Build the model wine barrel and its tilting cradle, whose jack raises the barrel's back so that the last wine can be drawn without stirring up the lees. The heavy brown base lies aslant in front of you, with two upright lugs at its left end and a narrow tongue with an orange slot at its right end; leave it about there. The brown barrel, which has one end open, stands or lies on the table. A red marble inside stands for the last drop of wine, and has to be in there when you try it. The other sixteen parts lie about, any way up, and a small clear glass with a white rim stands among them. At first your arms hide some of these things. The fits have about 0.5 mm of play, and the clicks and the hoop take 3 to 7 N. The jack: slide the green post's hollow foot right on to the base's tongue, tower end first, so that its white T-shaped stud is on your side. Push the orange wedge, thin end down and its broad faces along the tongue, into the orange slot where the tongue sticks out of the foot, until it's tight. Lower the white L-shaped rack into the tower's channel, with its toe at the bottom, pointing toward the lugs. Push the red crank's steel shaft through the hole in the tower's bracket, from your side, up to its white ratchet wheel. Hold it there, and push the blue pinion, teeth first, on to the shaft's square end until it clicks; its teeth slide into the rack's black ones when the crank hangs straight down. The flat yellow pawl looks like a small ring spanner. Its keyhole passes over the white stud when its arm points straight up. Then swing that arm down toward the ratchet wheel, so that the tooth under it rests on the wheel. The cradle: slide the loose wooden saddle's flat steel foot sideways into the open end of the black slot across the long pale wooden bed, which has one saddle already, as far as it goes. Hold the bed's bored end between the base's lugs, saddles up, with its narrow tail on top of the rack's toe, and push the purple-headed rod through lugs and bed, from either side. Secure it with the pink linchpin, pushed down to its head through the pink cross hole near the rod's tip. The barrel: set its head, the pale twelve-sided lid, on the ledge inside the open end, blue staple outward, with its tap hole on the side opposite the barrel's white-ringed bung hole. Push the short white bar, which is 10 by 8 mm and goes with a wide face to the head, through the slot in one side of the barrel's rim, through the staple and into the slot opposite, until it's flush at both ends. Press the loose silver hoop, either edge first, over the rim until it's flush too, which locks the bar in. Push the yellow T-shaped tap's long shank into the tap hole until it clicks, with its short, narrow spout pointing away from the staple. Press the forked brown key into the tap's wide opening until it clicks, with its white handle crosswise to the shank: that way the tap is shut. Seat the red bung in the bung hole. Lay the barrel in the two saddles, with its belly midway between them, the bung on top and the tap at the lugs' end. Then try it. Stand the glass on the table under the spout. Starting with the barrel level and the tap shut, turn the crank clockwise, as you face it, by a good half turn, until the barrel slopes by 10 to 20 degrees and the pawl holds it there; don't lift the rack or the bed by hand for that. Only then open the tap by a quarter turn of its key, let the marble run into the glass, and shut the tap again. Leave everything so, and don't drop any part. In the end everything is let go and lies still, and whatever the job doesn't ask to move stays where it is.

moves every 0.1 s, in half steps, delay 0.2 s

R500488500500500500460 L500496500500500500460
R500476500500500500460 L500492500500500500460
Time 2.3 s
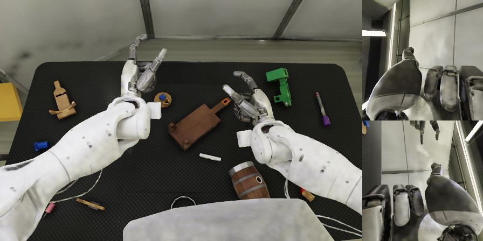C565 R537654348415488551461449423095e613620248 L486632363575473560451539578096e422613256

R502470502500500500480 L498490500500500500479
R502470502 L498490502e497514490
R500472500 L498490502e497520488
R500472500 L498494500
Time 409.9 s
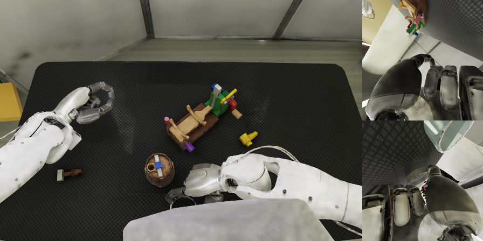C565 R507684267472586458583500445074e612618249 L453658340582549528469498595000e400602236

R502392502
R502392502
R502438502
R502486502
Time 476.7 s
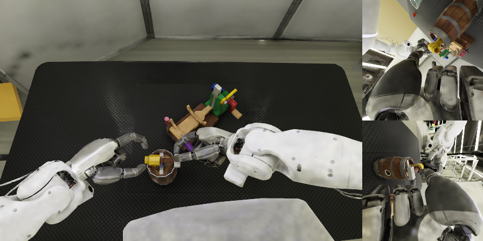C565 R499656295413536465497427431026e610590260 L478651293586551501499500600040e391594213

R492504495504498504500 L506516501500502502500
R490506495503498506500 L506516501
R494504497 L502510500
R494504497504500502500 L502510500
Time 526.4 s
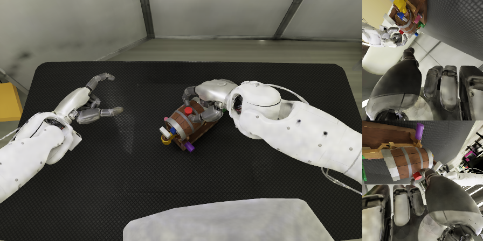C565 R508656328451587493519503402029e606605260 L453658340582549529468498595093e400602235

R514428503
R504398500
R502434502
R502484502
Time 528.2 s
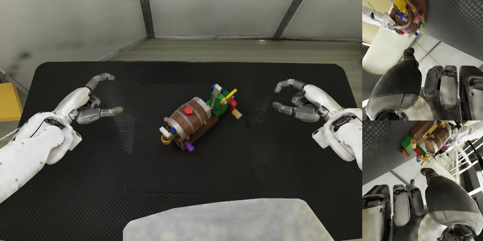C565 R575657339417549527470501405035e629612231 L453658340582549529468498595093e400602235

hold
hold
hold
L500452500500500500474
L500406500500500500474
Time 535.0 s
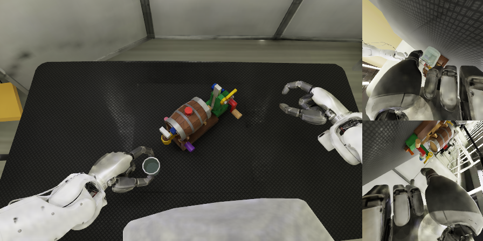C565 R578658339418549529468503405035e630612229 L479678293572569506492500600045e395600225

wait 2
L504516526500494502490e509518515
L514546571500482504490e531552539
L519552576498480502490e537560541
L515526533498490500490e520532520
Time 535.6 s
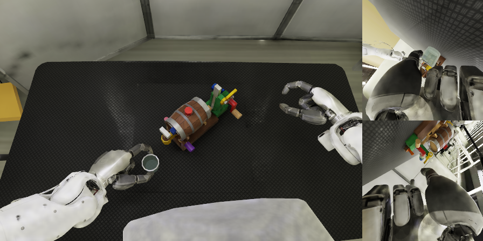C565 R578658339418549529468503405035e630612229 L479681298571570510486500599045e396602227

L505506507
hold
hold
hold
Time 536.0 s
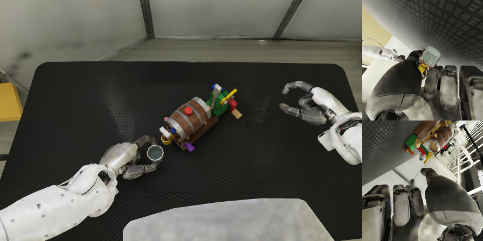C565 R578658339418549529468503405035e630612229 L481686305570570514479501598045e400609231

L502500502
L504500504502500498490
L506500505
L506500505
L505500507
L505500507
L508502505502500498490
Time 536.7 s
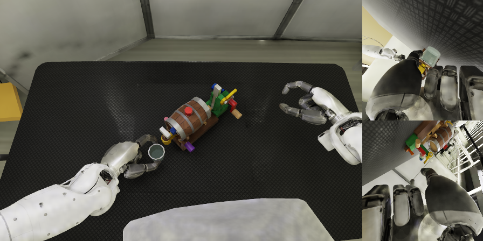C565 R578658339418549529468503405035e630612229 L482686306570569515479500598045e401609232

L506502503
L506500503
L506500505
L505500507
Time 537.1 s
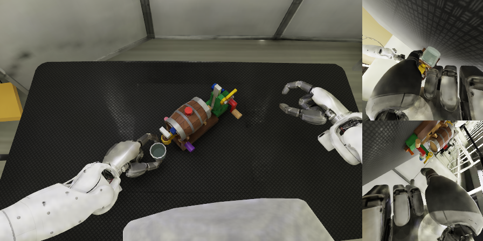C565 R578658339418549529468503405035e630612229 L483686307571569516479500598045e401610233

L505500507
L506500505502500498490
L506502505
L506502505
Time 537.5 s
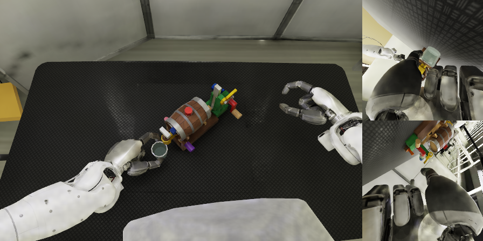C565 R578658339418549529468503405035e630612229 L484686308571568516479499598045e402611234

L506500505
L506500505
L506500505
L506500505
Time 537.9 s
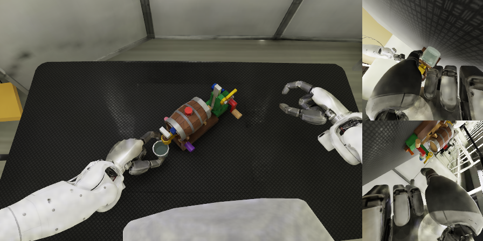C565 R578658339418549529468503405035e630612229 L485686309572568516479498598045e403612234

L506500505
L506502505
L505502507
L507500507
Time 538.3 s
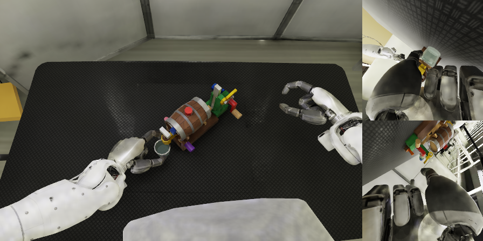C565 R578658339418549529468503405035e630612229 L486686310572568516479498598045e403612235

L506500505
L504500502
L506500505
L505502507
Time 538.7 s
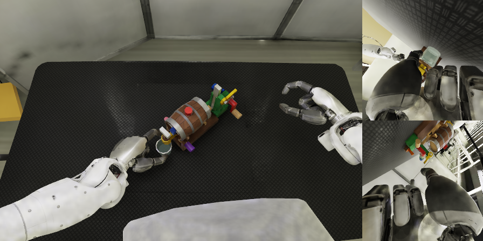C565 R578658339418549529468503405035e630612229 L487687311572568516479498598045e404613236

L506502505
L508500505
L508500505
L506500505
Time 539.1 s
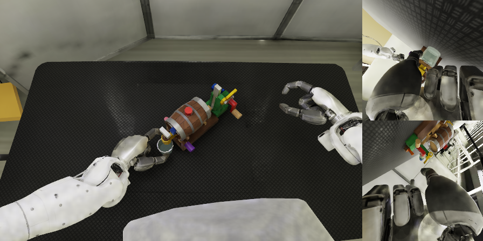C565 R578658339418549529468503405035e630612229 L488687312572568516479498598045e405613237

L504500504
L502504502
L500508500
L500508500
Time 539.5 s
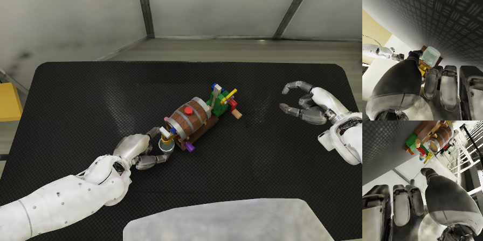C565 R578658339418549529468503405035e630612229 L489687313572568516479498598045e406614238

L502506500
hold
L500500500
hold
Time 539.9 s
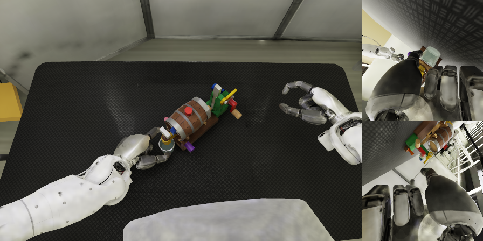C565 R578658339418549529468503405035e630612229 L489688313572568517479498598045e406614238

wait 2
L500502500500500500514
L500502502500500500506
L498502500500500500514
L498502498500500500509
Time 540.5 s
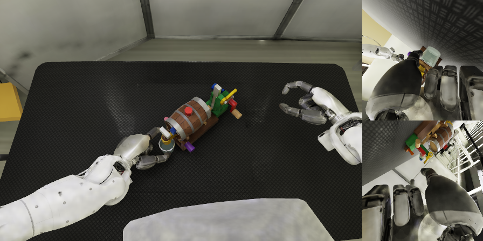C565 R578658339418549529468503405035e630612229 L489688313572568517479498598046e406614238

L496502498500500500505
L496500498
L490494497
L486488497
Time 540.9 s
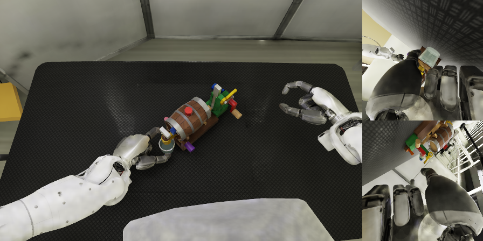C565 R578658339418549529468503405035e630612229 L489688313572568516479498598054e406614237

L476480496500500500507
L468472495502500500507
L478436498
L494402499
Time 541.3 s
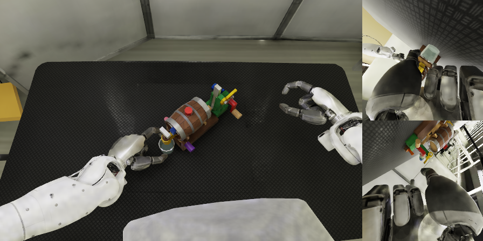C565 R578658339418549529468503405035e630612229 L485685312572568516479498598058e403611235

L498436504
L496484502
hold
hold
